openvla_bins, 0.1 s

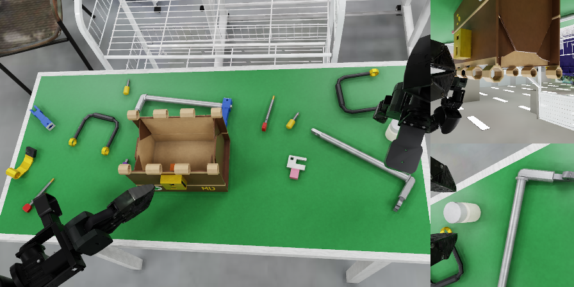R 386 -43 843, 25 17 95, -91 -30 30, 55. L -126 91 786, 81 -58 11, -16 -39 -91, 0. Camera 915, -16 -41 -90

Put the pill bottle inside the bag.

128 128 129 128 128 128 152 127 127 127 128 128 128 0
